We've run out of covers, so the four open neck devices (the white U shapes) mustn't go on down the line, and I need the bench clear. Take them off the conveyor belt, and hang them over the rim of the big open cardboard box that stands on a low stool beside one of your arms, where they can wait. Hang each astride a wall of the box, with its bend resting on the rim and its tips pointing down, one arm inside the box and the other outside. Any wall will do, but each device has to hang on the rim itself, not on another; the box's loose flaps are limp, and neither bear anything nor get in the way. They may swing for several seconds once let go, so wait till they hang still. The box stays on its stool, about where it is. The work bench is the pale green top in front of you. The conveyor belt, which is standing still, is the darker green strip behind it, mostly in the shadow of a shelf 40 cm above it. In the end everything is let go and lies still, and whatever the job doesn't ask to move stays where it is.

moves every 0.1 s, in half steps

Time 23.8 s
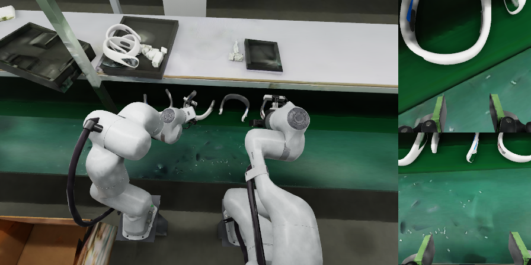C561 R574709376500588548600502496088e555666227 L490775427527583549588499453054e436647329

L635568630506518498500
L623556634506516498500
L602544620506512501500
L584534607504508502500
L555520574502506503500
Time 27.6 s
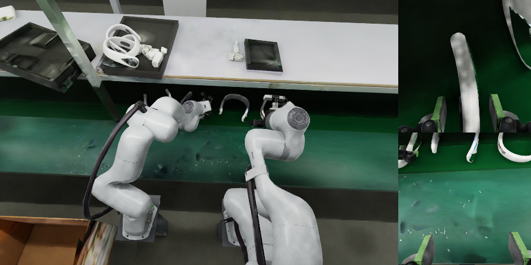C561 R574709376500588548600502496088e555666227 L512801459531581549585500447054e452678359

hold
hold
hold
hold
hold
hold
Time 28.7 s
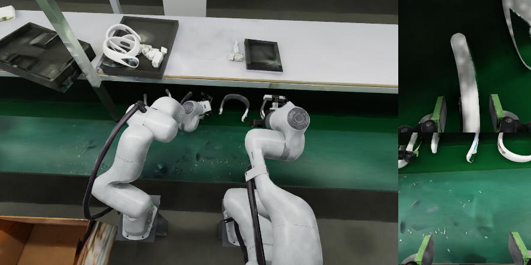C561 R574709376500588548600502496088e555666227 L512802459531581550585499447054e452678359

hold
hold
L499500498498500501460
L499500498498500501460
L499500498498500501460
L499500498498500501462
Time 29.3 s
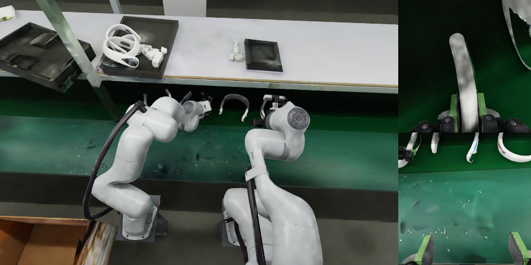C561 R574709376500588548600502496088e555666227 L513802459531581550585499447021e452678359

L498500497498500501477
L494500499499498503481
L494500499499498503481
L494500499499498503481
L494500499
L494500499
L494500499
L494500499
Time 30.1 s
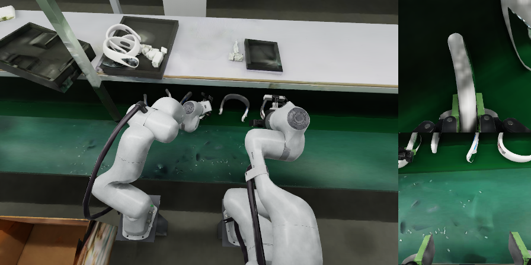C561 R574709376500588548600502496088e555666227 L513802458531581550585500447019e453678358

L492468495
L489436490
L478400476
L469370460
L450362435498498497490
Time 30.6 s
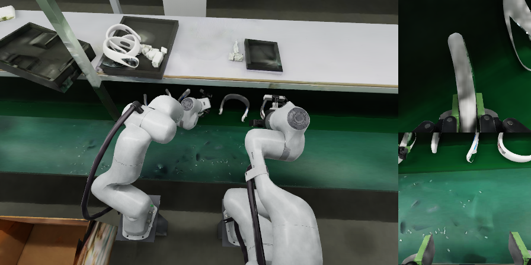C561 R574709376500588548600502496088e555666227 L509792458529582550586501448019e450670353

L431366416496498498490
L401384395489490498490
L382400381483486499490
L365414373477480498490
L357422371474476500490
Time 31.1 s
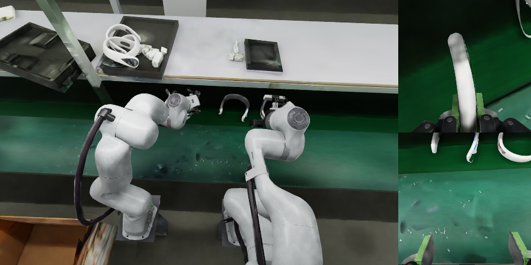C561 R574709376500588548600502496088e555666227 L488776442524587543590496457019e437651337

L350430376473472499490
L346434381471470500490
L348438387471468500490
L346442392471468500490
L346444400470466498490
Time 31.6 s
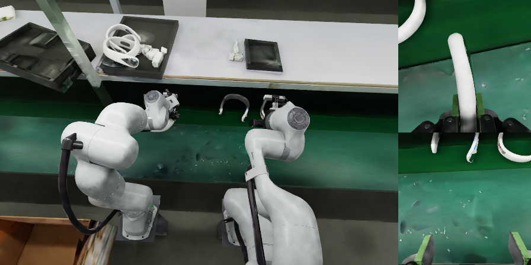C561 R574709376500588548600502496088e555666227 L457770420516596525598489481019e426640314

L345448405469462496490
L346450407470458494490
L349452407470456494490
L352454405468456492490
L355456401468454492490
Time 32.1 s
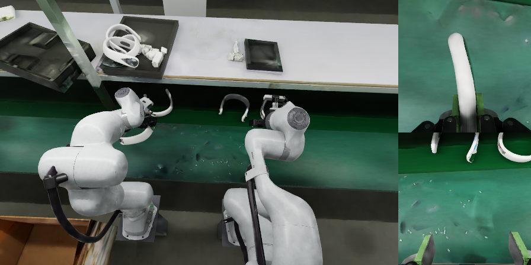C561 R574709376500588548600502496088e555666227 L427765399517599503598483514019e421638297

L354458397467454493490
L354460392468456495490
L356462386465456494490
L359464382466456491490
L364464376465456490490
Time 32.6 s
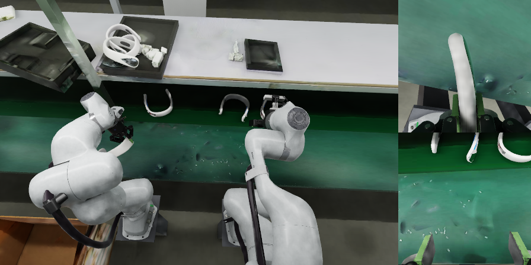C561 R574709376500588548600502496088e555666227 L402761374529594483586482548019e419638288

L368464374464456488490
L373462371464458485490
L376464368464458485490
L378470364465460482490
L377478363464462481490
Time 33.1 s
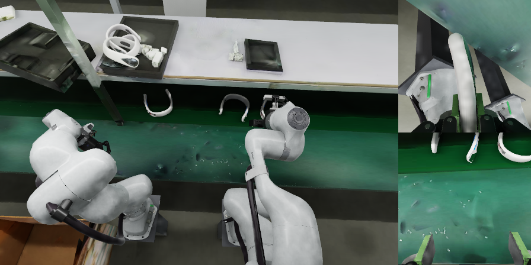C561 R574709376500588548600502496088e555666227 L385757348548584474568484572019e417638286

L373488361464464478490
L369496358464466478490
L366504356466470477490
L363512353469474477490
L368518357473480477490
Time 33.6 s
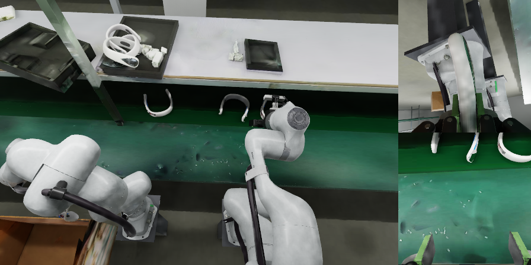C561 R574709376500588548600502496088e555666227 L366756316570568476541491591019e407639295

L371524360475484480490
L385526379480490484490
L397526397482496488490
L421516434487502492490
L441508464491506494490
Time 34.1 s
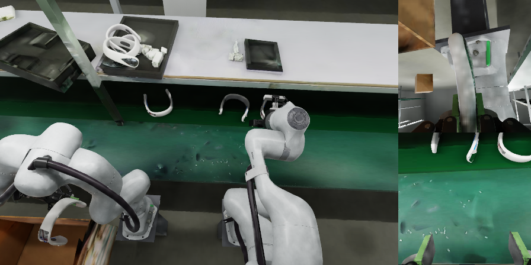C561 R574709376500588548600502496088e555666227 L353760296578559478529496596019e391644307

L457500485496510498490
L465496494497510499490
L469496496500510500490
L469496496501510502490
L473498496500508500490
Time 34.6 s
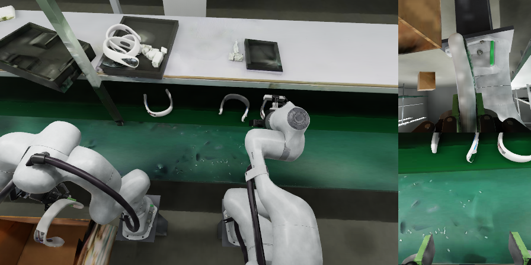C561 R574709376500588548600502496088e555666227 L350760296578558476531497595019e389645310

L481500496498506501490
L490502495
L497504495
L501502497
hold
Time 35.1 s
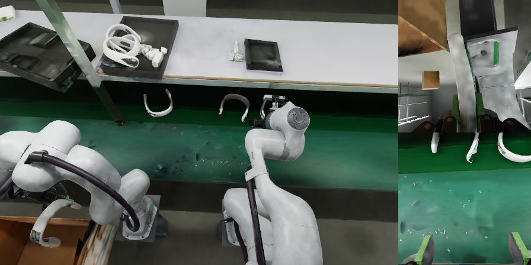C561 R574709376500588548600502496088e555666227 L348760295577558474533498594019e387646311

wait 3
L512538507
L520576513
L524622515
L527656516
L524672515501494497490
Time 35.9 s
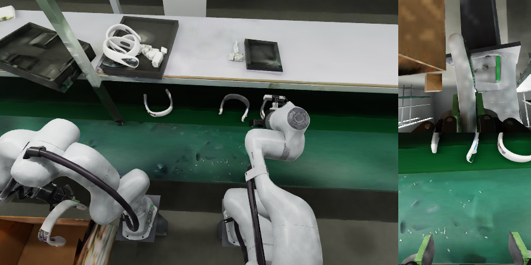C561 R574709376500588548600502496088e555666227 L349771296576559472535498593019e384648314

L518676510501492497490
L510660505501492497490
L505642504502494499490
L499610506501494502490
L494586509502494503490
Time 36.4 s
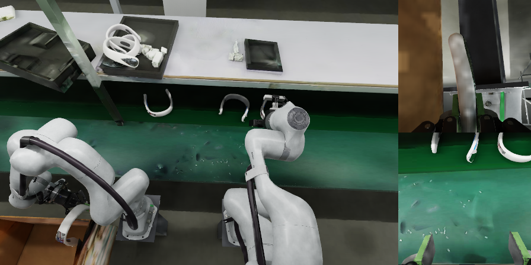C561 R574709376500588548600502496088e555666227 L353800296578556471536498593019e369664326

L492562510502492503490
L493548512503492505490
L495534510503492505490
L497524509503492505490
L498516511503492505490
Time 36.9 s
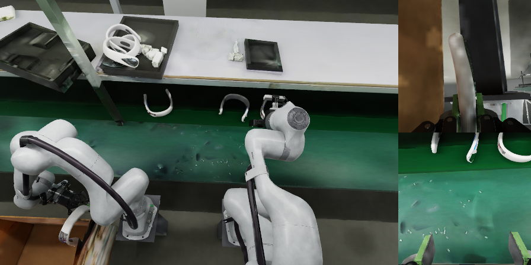C561 R574709376500588548600502496088e555666227 L352806296578555471536498593019e365669328

L499514510503492505490
L499512510503492505535
L501512509503492505535
L502510506502494503535
L501510502501496504526
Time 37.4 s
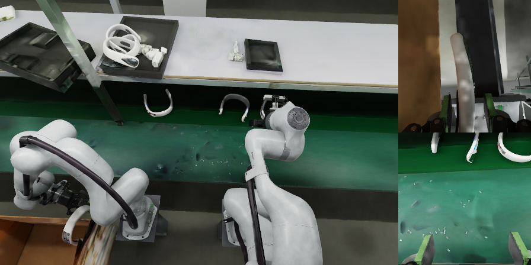C561 R574709376500588548600502496088e555666227 L351807297578557474533497594047e365669328

L502508499499498503513
L503506498
L505502497
L505500497
L503498498
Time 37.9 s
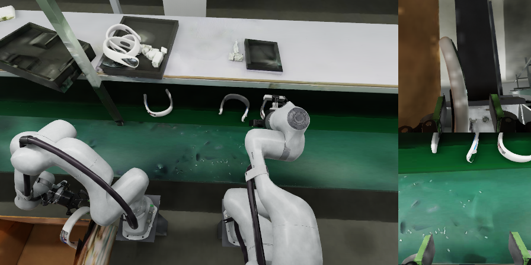C561 R574709376500588548600502496088e555666227 L351808297578557475533497594054e364669328

hold
hold
hold
hold
hold
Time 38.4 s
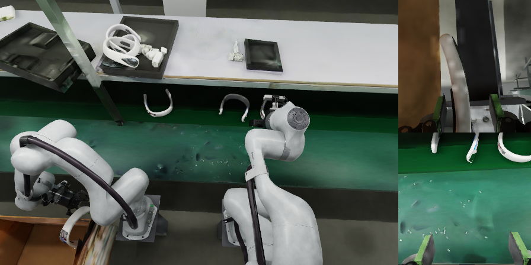C561 R574709376500588548600502496088e555666227 L352808297578557475533498594054e364669329

hold
hold
hold
hold
hold
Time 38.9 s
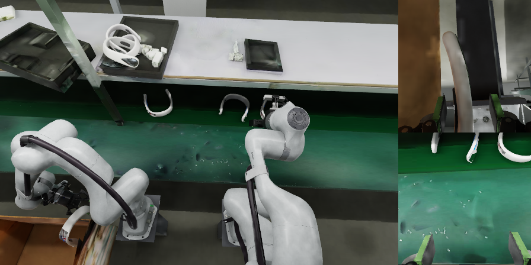C561 R574709376500588548600502496088e555666227 L352808297578557474533498594054e365669329

hold
hold
hold
hold
hold
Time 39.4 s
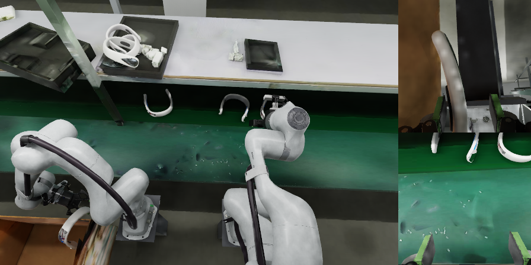C561 R574709376500588548600502496088e555666227 L352808297578557474533498594054e365669329

hold
hold
hold
hold
hold
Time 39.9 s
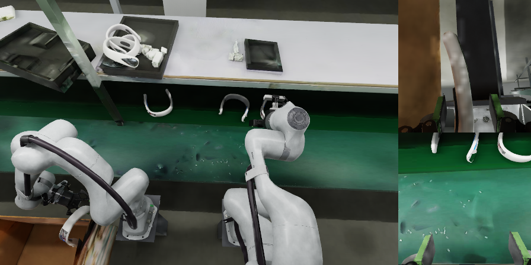C561 R574709376500588548600502496088e555666227 L352808297578557474533498594054e365669329

hold
hold
hold
hold
hold
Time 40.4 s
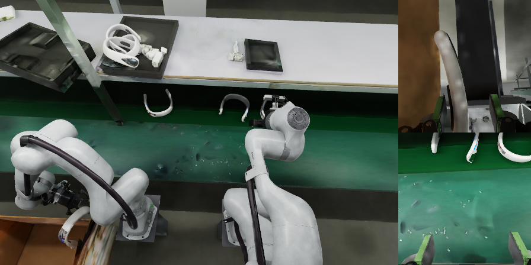C561 R574709376500588548600502496088e555666227 L352807297578558474533498594054e365669329

hold
hold
hold
hold
hold
hold
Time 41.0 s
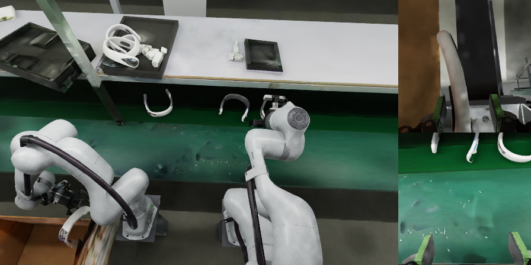C561 R574709376500588548600502496088e555666227 L352807297578558474533498594054e365669329

hold
hold
hold
R494514513500500500467 L477482508
R488528525500500500467 L456462517
R480546542499502498467 L433428532506502506500
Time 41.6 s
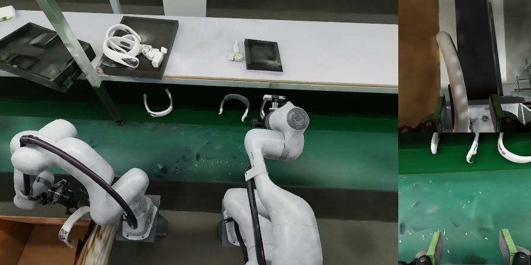C561 R574709376500588548600502496070e555666227 L350807298577558475533497594054e365668329

R473562554498502497485 L417398542508504509500
R463576567497506495500 L425372549515510516500
R459586577496506493500 L439356549517516522500
R455594582492510488500 L468356550518520524500
R456600583489514483500 L495360551518520524500
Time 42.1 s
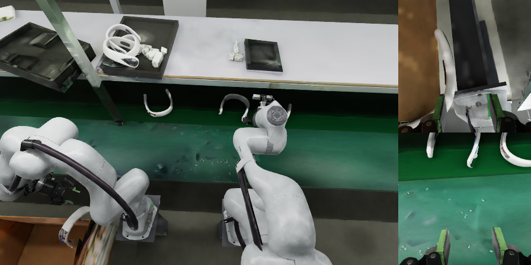C561 R567723388506588547600497492054e553654240 L336786309567571479538491592054e377655320

R461602583486518478500 L520384561517520522500
R470600582485520474500 L532404567517520522500
R477592582485520474500 L538432592517520527500
R480584582486520475500 L535452613518522531500
R479578581490518480500 L537478638521526536500
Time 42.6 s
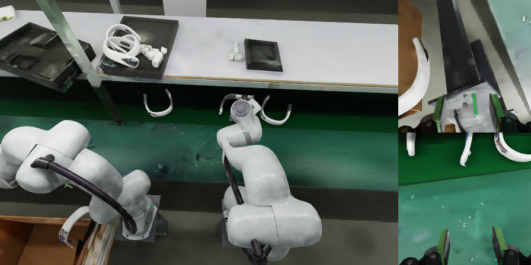C561 R560741400526589538596480482054e545642265 L340771327552584485549484585054e396642308

R477576582493518486500 L541492655525528539500
R476574580498514489500 L543508665529528541500
R476572580501512494500 L546518670533526540500
R475570579504510499500 L556522671535524539500
R474568577507508503500 L563522669537524538500
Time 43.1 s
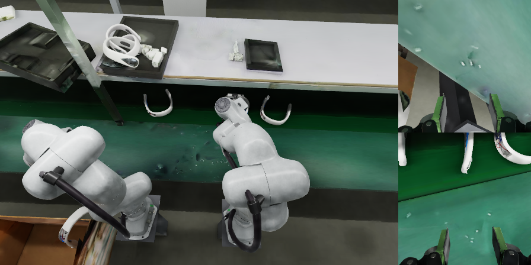C561 R556755411536586535592472474054e544639289 L348774360526597497568484571054e407639303

R473562572510506508500 L577520662537524538500
R472560571512504511500 L591516658538524537500
R473554568513502513500 L609512646540524536500
R475552564513500513500 L623508637540526536500
R474550562513500516500 L638502620539526534500
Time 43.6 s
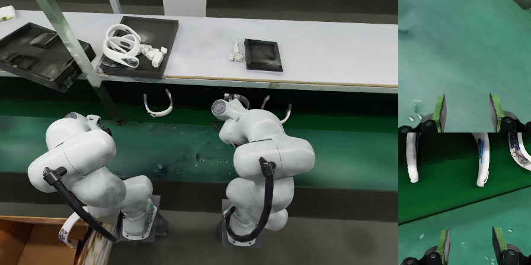C561 R552765422534585541593478470054e553640307 L365778389501598521582487555054e413638304

R471550562513500516500 L648498609538526533500
R470548565515498516500 L639496603536524529500
R472548566515498516500 L628498601532522527500
R473548572515498516500 L608508611527520523500
R471550576514498515500 L592520624524520522500
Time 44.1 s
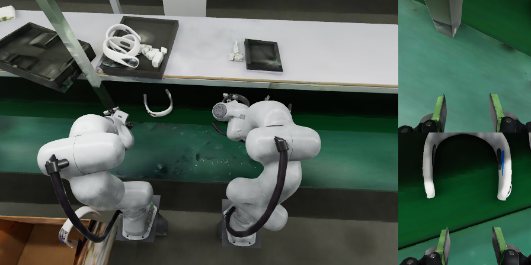C561 R548772432527582550594487469054e564645321 L389774407487588546591492541054e417639310

R466550584514498515500 L581534650521518522500
R462550592514500515500 L576544675521518522500
R463548601512502511500 L569552701516516518500
R464546609511502510500 L562560713514512515500
R467540610509502506500 L548562710507508510500
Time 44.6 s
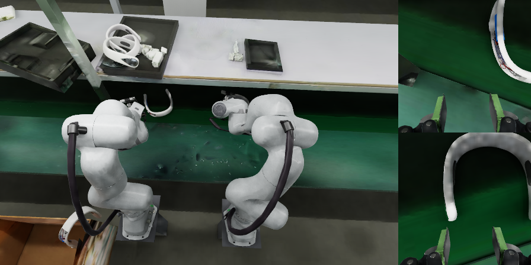C561 R543780446521580556595497469054e571654335 L402776434483579559595497532054e422646331

R467536607508504505500 L535560704503506508500
R474528596507504503500 L523554678499504506500
R476522585506502501500 L519550657496504505500
R484514560 L514542610495504503500
R492508539 L513534571495504503500
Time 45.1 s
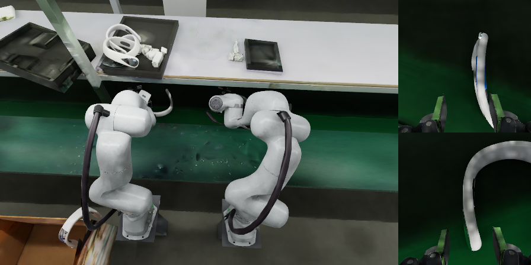C561 R539784460519580557594501466054e573663346 L405780459481577561595498532054e429657348

R498504523 L511532543495504503500
R500500514 L509528525494506502500
R499498510503498493500 L511526521494506502500
R498498508 L511526521494506502500
R497500507 L509524521496504501500
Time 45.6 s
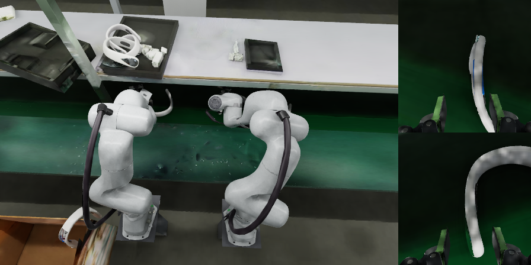C561 R538784462520579558594500467054e573664347 L406782461481578560595499531054e430659350

L506518517
L503512512
L503504505
hold
L501494497
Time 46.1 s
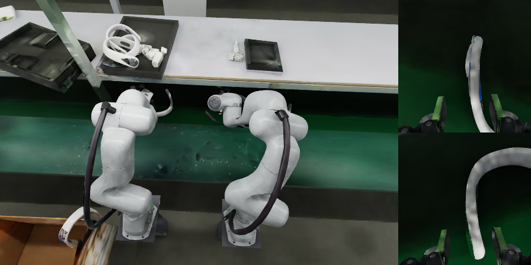C561 R538785463521579558594499467054e573665348 L406784464482578560595500530054e431662353

L499494496
L498494494
L499494496
L501494494
L501494494
L501496494
L501496494
R511522521 L501512528500508500500
R521546543501504502500 L502530561500516500500
R525566557 L497554580500520500500
R522580562 L487580594500518500500
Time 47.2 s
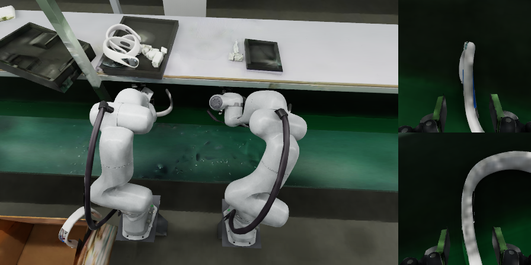C561 R542789467522578558594499466054e574669351 L407785468485578560597500524054e429663355

R512576554 L480590587500512500500
R506564549 L484592577500506500500
R502546539 L492578565
R500530533 L499562553
R498516523 L500544540
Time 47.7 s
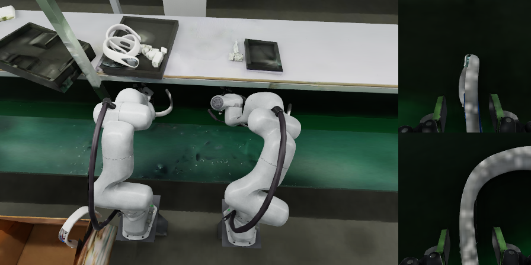C561 R544799473521579558593501464054e575679358 L405796477486579560598501522054e425673363

R498506516 L500530529
R497500509 L500522522
R497498507 L499518517
R498498504 L500518514
L498518511
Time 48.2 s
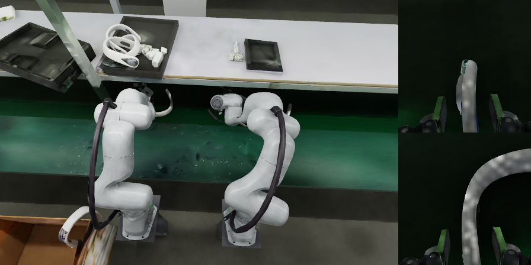C561 R544800475521579558593501464054e575681359 L405798480487578561598501520054e424676365

L498516508
L499510506
L502504503
L504498502
L503494501
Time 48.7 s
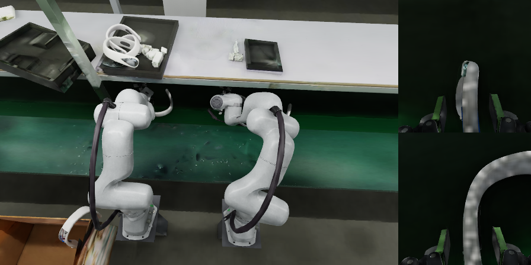C561 R544800475522578558594500466054e575681359 L404800481488579560598500520054e423678366

L502494499
L501496497
L501496497
L501496497
L501496497
L501496497
L499498496
L499498496
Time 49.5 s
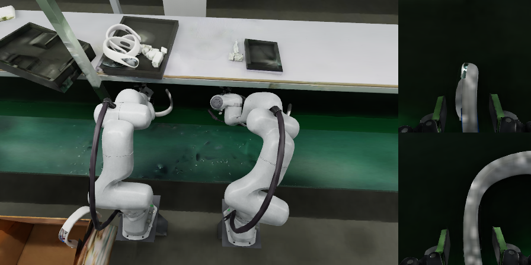C561 R544800475521578558594500466054e575681359 L404800481488578561598500521054e423678366

R501500497498500501460 L501498494500500500460
R501500497498500501460 L501500494500500500460
R502500499498500501460 L501500494500500500460
R502500499500500500463 L501500494500500500462
R502500499500500500480 L501500494500500500478
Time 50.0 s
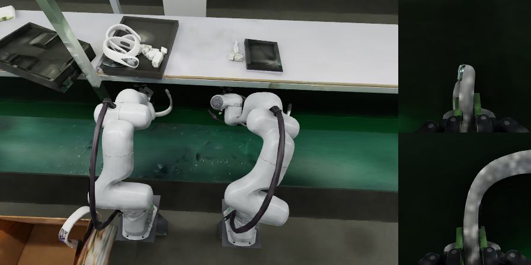C561 R544800475521579558594500466019e575681359 L405800481487578561598500521013e423678366

R502500499500500500482 L498500494500500500486
R502500499500500500482 L501502494500500500488
R502500499500500500482 L501502494500500500488
L499502496497500499488
L501502497
